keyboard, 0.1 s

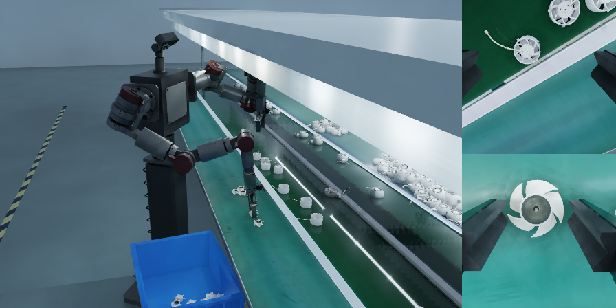R 97 855 1602, 11 99 1, 13 -1 -99, 50. L 172 689 2288, 1 100 -1, -34 0 -94, 83. Camera 871, 0 34 94, 100 0 0

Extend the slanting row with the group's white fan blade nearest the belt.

R> s1
